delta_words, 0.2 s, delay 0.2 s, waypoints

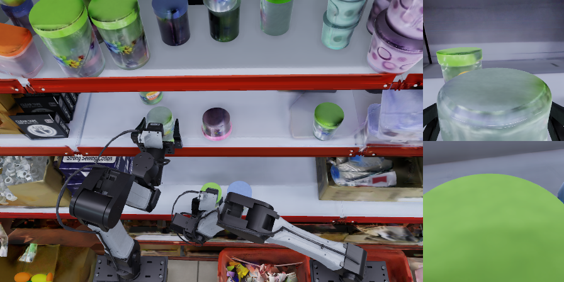R -74 1281 542, 20 43 88, 97 1 -23, 68. L -211 947 651, 9 -10 99, 100 0 -9, 98. Camera 1339, -5 85 52, 100 6 0

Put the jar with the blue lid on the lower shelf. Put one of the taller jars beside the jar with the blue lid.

R right 8 down 5 near 1 tipaway 1 tipright 2 close 6 L right 0 tipaway 0 open 1
